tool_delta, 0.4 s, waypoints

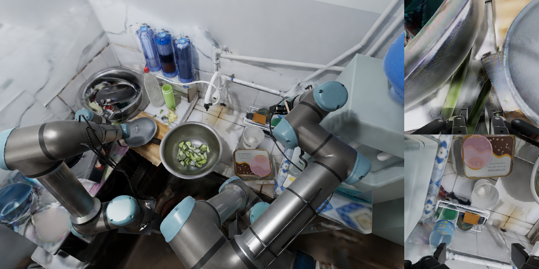R 327 651 467, 3 88 47, -100 0 7, 88. L -552 1060 639, 6 94 32, 80 15 -58, 28. Camera 1077, -1 87 49, 100 1 0

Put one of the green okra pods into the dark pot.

L501502500500499495490
